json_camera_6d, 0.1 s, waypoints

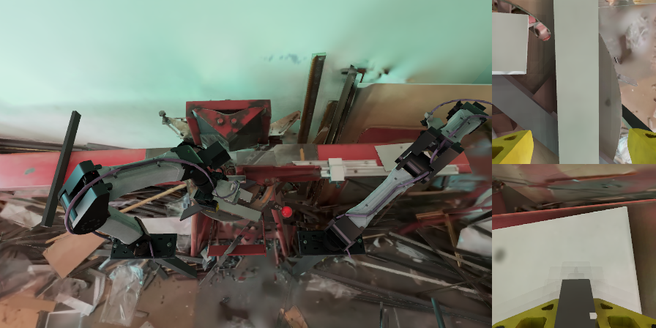R 667 -58 1015, 2 31 95, 100 4 -3, 15. L -87 113 887, 30 55 78, -33 83 -45, 57. Camera 919, -2 -47 -88
{"right": {"position": [0.667, -0.058, 1.015], "rotation": [0.052, -0.949, 0.312, 0.999, 0.045, -0.031], "gripper": 0.015}, "left": {"position": [-0.087, 0.113, 0.887], "rotation": [0.893, 0.123, -0.434, -0.334, 0.826, -0.454], "gripper": 0.057}}

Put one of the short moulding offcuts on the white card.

{"right": {"position": [0.668, -0.048, 1.025], "rotation": [0.068, -0.945, 0.320, 0.998, 0.059, -0.037], "gripper": 0.000}, "left": {"position": [-0.086, 0.113, 0.886], "rotation": [0.895, 0.114, -0.432, -0.325, 0.828, -0.456], "gripper": 0.058}}
